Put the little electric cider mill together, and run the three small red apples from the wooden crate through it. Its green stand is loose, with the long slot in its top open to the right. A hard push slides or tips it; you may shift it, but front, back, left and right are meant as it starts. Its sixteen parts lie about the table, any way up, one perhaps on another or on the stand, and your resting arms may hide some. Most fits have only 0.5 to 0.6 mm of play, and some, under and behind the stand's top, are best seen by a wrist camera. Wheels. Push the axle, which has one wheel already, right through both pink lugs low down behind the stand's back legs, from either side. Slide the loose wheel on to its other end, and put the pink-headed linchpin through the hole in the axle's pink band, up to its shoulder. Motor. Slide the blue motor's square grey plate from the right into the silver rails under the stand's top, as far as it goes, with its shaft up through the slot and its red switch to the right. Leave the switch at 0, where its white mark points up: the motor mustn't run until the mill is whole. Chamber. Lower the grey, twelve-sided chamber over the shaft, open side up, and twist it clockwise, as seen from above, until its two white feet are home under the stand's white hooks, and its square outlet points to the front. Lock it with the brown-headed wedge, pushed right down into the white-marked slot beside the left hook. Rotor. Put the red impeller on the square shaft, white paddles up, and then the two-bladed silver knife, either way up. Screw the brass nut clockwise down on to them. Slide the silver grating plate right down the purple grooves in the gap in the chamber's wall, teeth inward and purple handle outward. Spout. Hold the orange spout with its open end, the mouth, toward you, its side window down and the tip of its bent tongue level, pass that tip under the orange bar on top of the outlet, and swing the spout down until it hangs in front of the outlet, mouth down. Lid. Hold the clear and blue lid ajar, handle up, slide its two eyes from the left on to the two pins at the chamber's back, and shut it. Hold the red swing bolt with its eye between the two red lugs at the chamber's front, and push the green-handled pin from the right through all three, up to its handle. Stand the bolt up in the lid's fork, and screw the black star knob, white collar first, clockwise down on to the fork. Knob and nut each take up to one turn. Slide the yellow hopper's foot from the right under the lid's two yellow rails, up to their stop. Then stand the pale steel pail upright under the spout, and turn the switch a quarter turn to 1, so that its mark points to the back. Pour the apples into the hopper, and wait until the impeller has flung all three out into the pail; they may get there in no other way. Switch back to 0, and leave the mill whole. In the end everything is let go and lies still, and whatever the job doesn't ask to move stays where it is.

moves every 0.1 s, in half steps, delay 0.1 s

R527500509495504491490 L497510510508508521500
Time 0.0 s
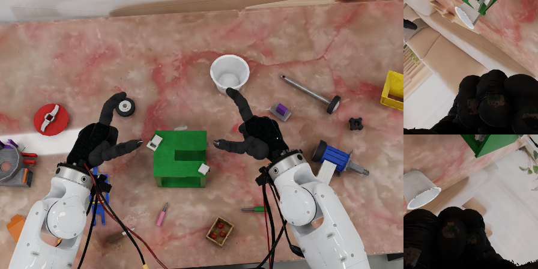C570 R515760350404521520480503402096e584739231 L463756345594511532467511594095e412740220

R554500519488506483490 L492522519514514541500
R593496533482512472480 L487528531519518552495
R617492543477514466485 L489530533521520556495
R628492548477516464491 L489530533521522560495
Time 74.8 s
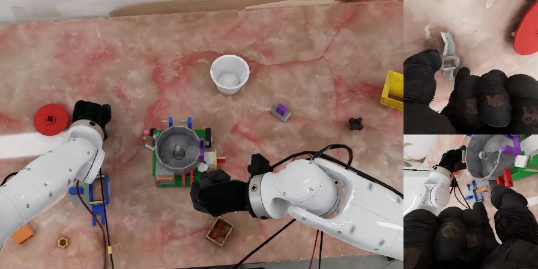C570 R503746313484585550595499532023e615701261 L434801365512599502476501597036e400708273

L493448505502504502500
L481462506501508506500
L445480507501516512515
L421488511500524518515
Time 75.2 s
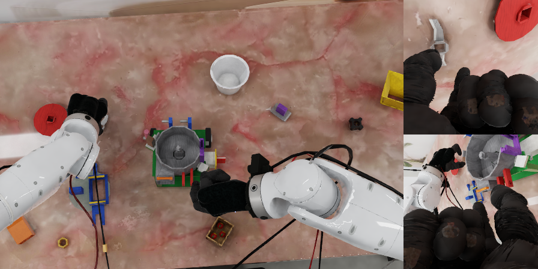C570 R503746313484585550595499532023e615701261 L431793365510600502481499598040e396703272

L386490516500530524527
L372486518499536528521
L372486518500532526526
L384488515500528524518
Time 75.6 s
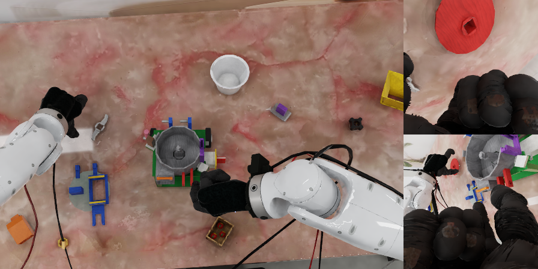C570 R503746313484585550595499532023e615701261 L412791368494600502506499600073e392698270

L417490510500520518515
L439492508501512512508e495500493
L469496505499506506500e496504496
L486498501
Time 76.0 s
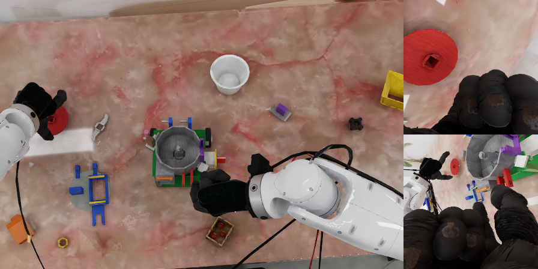C570 R503746313484585550595499532023e615701261 L397789370483598503520500598092e390696269

hold
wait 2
L492526499
L484554501
L484556499
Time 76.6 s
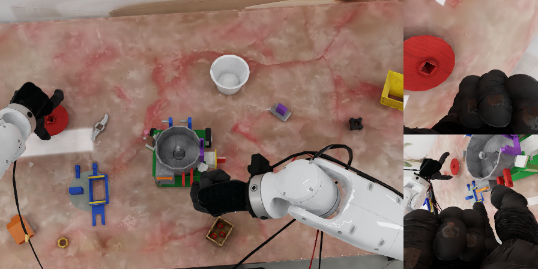C570 R503746313484585550595499532023e615701261 L395792371483598504520500598092e391698270

L488544497
L502520498500500500492
L514508495500500500492
L518500496500502500493
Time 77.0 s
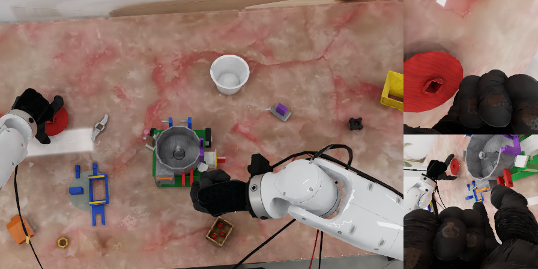C570 R503746313484585550595499532023e615701261 L394798371482598503520500598088e395702271

L516498495
L506498499502500500484
L502498500502500500485
L500500500500500500488
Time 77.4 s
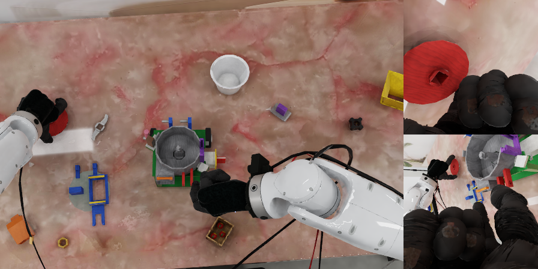C570 R503746313484585550595499532023e615701261 L397798370483598504520500598081e394702271

L500500500500500500488
L500500500500500500488
L500474500
L500448500
L500436504
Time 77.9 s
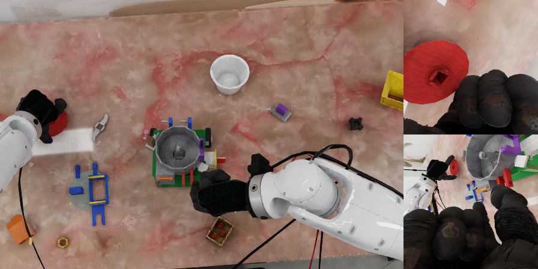C570 R503746313484585550595499532023e615701261 L397796369483598503520500598080e393700270

L502442504
L502466504
L502486504
hold
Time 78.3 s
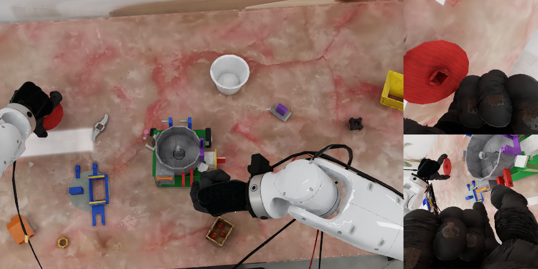C570 R503746313484585550595499532023e615701261 L397787370483598504520500598080e388695268

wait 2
R499470506488504503500 L525484490505498490490
R499440512475508506500 L550468481510498481490
R497396528465512511510 L581450469517496465490
R495370532456514516510 L602438461522494456490
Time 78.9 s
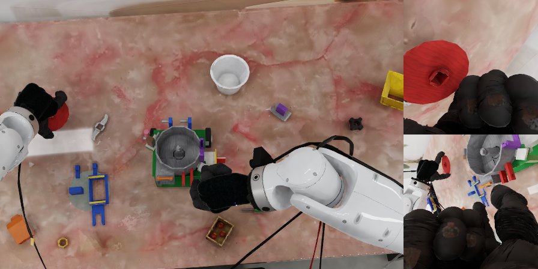C570 R503739313483592536596506529025e614701263 L403783368492599509518493598080e385694264

R494358542454516516510 L613434454522494454490
R496362542454516516506e481460558 L615434452522494454490
R494386542452518518500e491438551 L617434453522496454490
R502416544449520513500 L615436450522496454490
